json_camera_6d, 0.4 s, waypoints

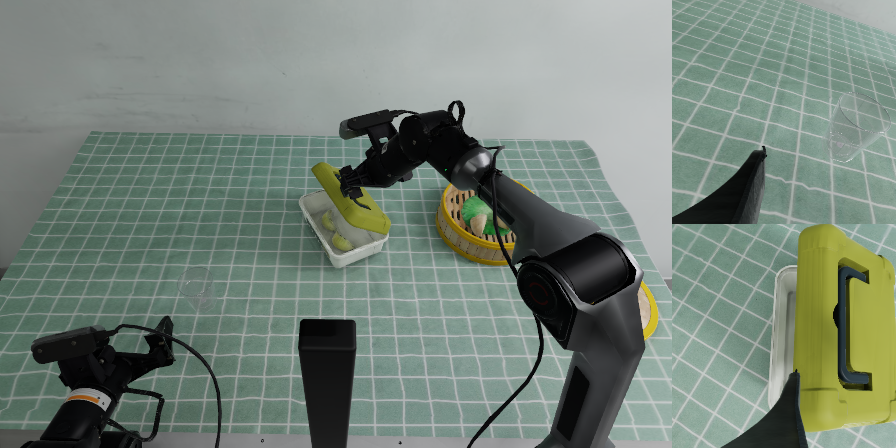R 51 -73 777, -33 22 92, 86 -32 39, 75. L -310 166 658, -2 -44 90, 97 -22 -9, 100. Camera 739, 1 -65 -76
{"right": {"position": [0.051, -0.073, 0.777], "rotation": [-0.382, -0.920, 0.087, 0.863, -0.321, 0.389], "gripper": 0.075}, "left": {"position": [-0.310, 0.166, 0.658], "rotation": [-0.239, -0.868, -0.434, 0.971, -0.223, -0.090], "gripper": 0.100}}

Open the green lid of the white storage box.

{"right": {"position": [0.021, -0.045, 0.759], "rotation": [-0.635, -0.772, -0.027, 0.772, -0.635, -0.025], "gripper": 0.062}, "left": {"position": [-0.310, 0.165, 0.658], "rotation": [-0.240, -0.868, -0.435, 0.971, -0.223, -0.090], "gripper": 0.100}}
